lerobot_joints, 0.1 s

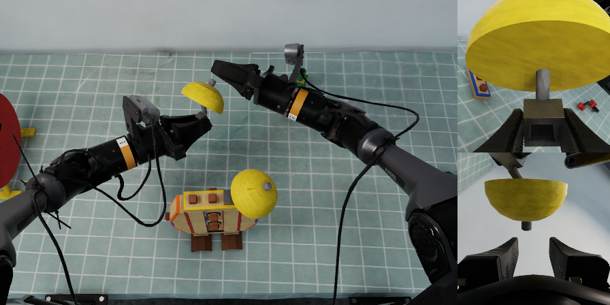R joints 20 104 -62 -56 -56 104, 398 11 279, 43 90 4, -43 17 89, 36. L joints -15 90 -38 61 -56 -74, 328 53 215, 48 -86 -17, -67 -49 56, 22. Camera -7 -3 852, 40 0 -92, 1 -100 0
{"right_j1.pos": 19.6, "right_j2.pos": 103.7, "right_j3.pos": -61.8, "right_j4.pos": -56.1, "right_j5.pos": -56.0, "right_j6.pos": 103.8, "right_grip.pos": 36, "left_j1.pos": -15.0, "left_j2.pos": 89.7, "left_j3.pos": -37.6, "left_j4.pos": 61.5, "left_j5.pos": -56.4, "left_j6.pos": -74.2, "left_grip.pos": 22}

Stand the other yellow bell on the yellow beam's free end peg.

{"right_j1.pos": 20.0, "right_j2.pos": 104.7, "right_j3.pos": -61.6, "right_j4.pos": -54.9, "right_j5.pos": -57.1, "right_j6.pos": 103.0, "right_grip.pos": 37, "left_j1.pos": -15.4, "left_j2.pos": 89.2, "left_j3.pos": -37.9, "left_j4.pos": 60.5, "left_j5.pos": -56.9, "left_j6.pos": -73.9, "left_grip.pos": 0}
